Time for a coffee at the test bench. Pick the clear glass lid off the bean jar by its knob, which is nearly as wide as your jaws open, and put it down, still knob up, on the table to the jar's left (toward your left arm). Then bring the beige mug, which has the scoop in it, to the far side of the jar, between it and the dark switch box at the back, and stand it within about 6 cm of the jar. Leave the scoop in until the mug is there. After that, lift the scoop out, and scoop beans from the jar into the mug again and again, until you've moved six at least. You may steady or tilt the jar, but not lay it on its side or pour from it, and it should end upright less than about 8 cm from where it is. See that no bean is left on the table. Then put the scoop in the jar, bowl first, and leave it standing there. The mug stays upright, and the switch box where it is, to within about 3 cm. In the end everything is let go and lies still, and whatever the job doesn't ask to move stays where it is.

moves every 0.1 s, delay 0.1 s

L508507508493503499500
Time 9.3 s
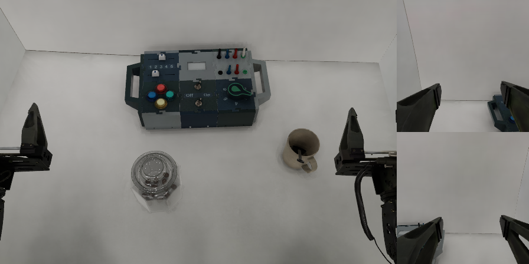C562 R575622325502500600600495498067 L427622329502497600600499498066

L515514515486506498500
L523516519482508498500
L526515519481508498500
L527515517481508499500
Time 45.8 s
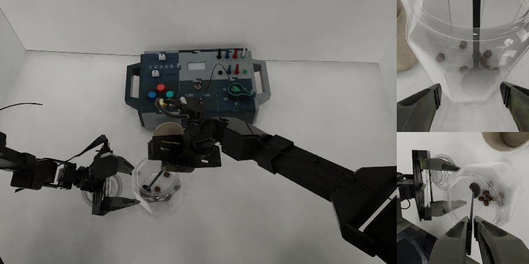C562 R486678322442582503581557511003 L467707320581559503506496400066

R518491502497506519498
R516487503496504516498
R516482503495503515498
R518474508496501511498
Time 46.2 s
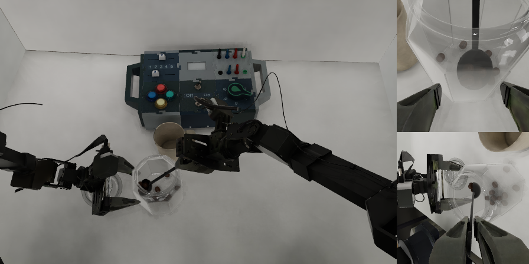C562 R493673322428569504569572508003 L467707320581559503506496400066

R520468513497501509498
R524467512498502507498
R527466509499503506498
R524465503499503506498
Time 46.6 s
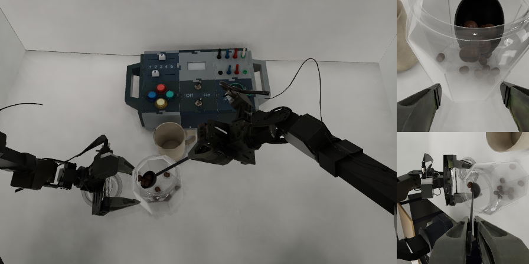C562 R500662323422562503562578505003 L468707320581559503506496400066

R522465498498502505498
R514480498498501503498
R506494501
R500502503
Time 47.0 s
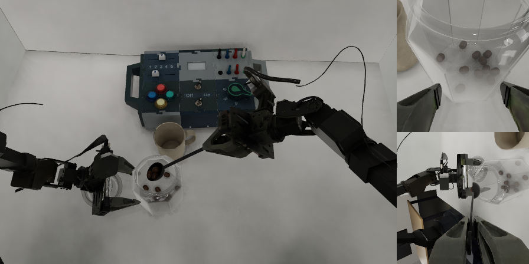C562 R505652322419559503559580504003 L468707320581559503506496400066

R500503503
R500500500500500500498
hold
hold
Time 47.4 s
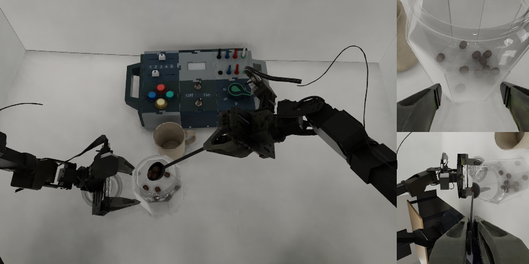C562 R505651321420559504560580505003 L468707320581559503506496400066

R499504502
R499504502
R499504502
R499504501
R500504501
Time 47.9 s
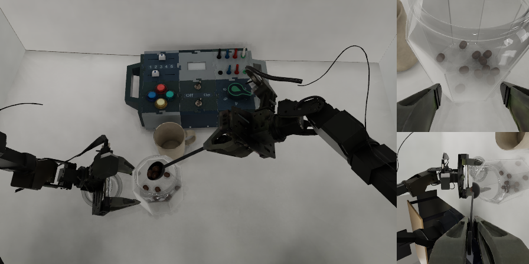C562 R505652321419559504559580504003 L468707320581559503506496400066

R500502502
R500501501
hold
hold
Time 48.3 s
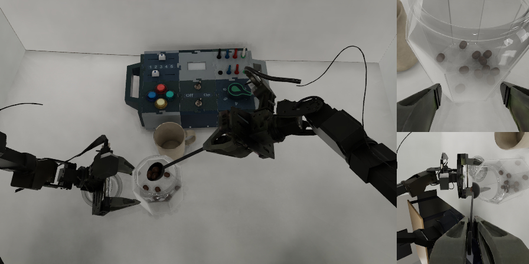C562 R505652322419559503559580504003 L468707320581559503506496400066

hold
R507504507500500506498
R514508514499500513498
R515507525498502510498
R511504530497503504498
R505499535499502500498
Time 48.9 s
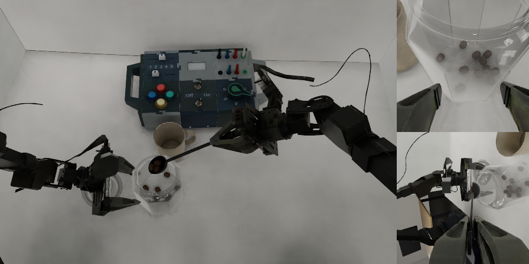C562 R509655328414551503551586503003 L468707320581559503506496400066

R503496540500501498498
R504496532
R503498532502501495498
R501500537502501493498
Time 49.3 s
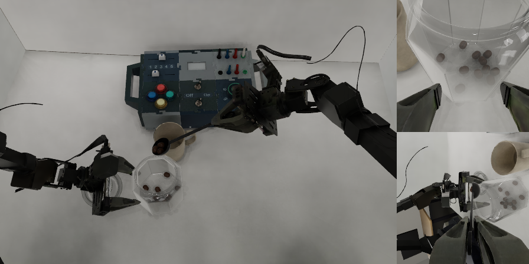C562 R510655339416553503554584502003 L468707320581559503506496400066

R500500536502502493498
R494505531502502488498
R488510526503501483498
R479513514504499480498
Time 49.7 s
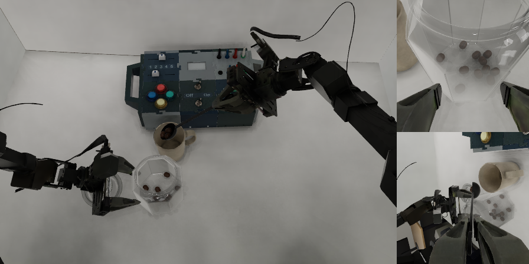C562 R510659350424565505565576500002 L468707320581559503506496400066

R474513505504498479498
R472508500504498478498
R472504500505499478498
R471499500505499479498
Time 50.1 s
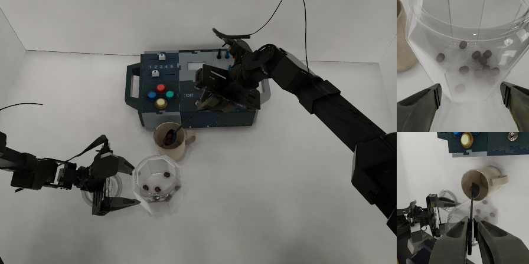C562 R501665351445583504583555501002 L468707320581559503506496400066

R471496501505499479498
R471494501505499479498
R471493501505499479498
R471493501505499478498
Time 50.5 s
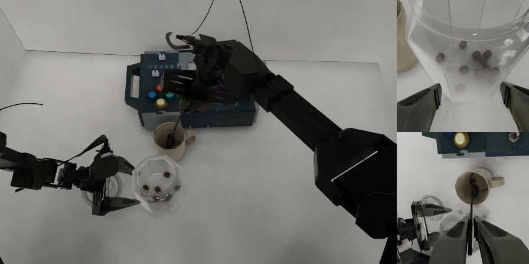C562 R492667351469595505595531503002 L468707320581559503506496400066

R471493500505499478498
R470492500505499479498
R471492500505499479498
R476486497508500482498
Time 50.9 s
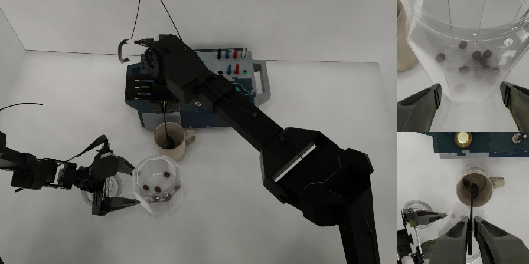C562 R482668351496600506600503506003 L468707320581559503506496400066

R479479493511502485498
R490467496509502495498
R500459499506501502498
R511444502504502508498
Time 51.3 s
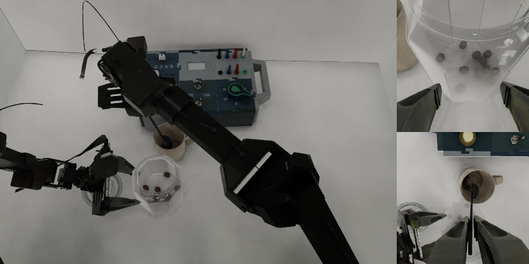C562 R476665348509599510599490507003 L468707320581559503506496400066

R516426502504502512498
R515420489505502513498
R514426475504502511498
R509447464503502506498
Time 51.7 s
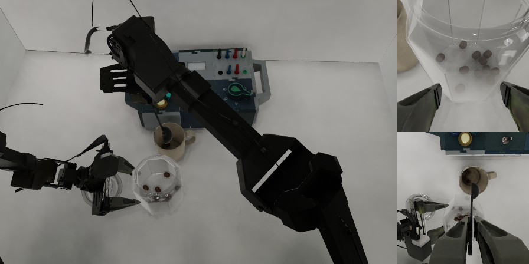C562 R481646345499599511600500506003 L468707320581559503506496400066

R504466458502501501498
R500479458
R500482473
R503484480504501501498
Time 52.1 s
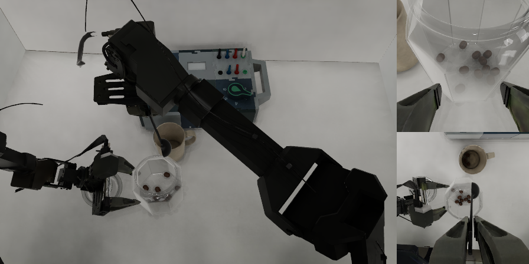C562 R480642332500600510600499507002 L468707320581559503506496400066

R506485483505502502498
R506484482505502502498
R503484482505501503498
R503485486504501502498
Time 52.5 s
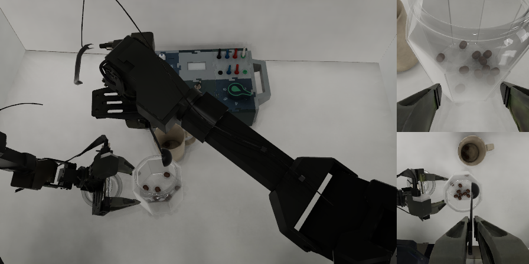C562 R481641326501599511600499506003 L468707320581559503506496400066

R504486489504501502498
R504486491504501502498
R504486491504502503498
R503486491504502503498
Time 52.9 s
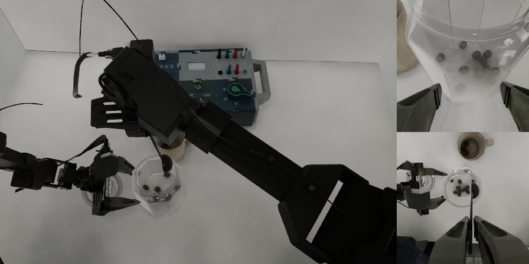C562 R481641323501599512600499506003 L468707320581559503506496400066

R503487491504501503498
R503487494504501502498
R502488497504501502498
R502487499504501502498
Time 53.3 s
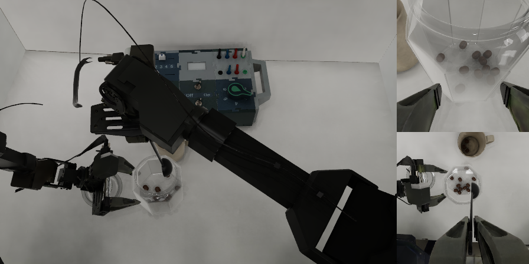C562 R482641321500599513600499507003 L468707320581559503506496400066

R502487500503501502498
R503486500503502503498
R503486500503502503498
R502490500503501502498
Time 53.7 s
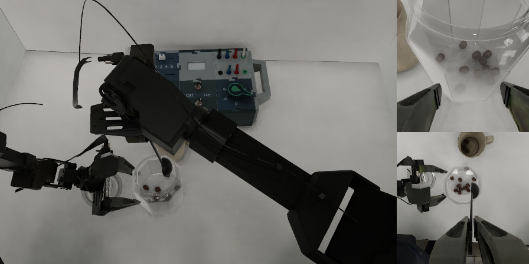C562 R482639321499599515600500506003 L468707320581559503506496400066

R501495500
hold
hold
hold
